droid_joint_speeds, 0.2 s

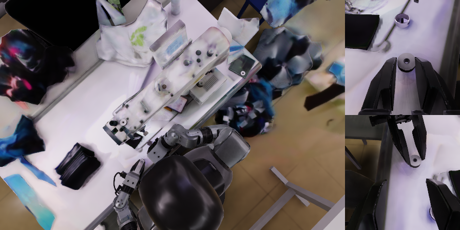R joints -15 -11 50 -37 -30 49 63, 107 84 67, -7 80 -60, 100 8 -1, 41. L joints 29 54 -3 -7 -20 -25 -49, 116 150 28, 35 -80 -50, -92 -39 -2, 19. Camera 147 -59 792, 5 -4 -100, -66 -75 0

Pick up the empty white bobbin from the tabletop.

[0.00, 0.00, 0.00, 0.00, 0.00, 0.00, 0.00, 0.48, -0.09, -0.08, -0.08, 0.12, 0.08, -0.03, 0.01, 0.85]
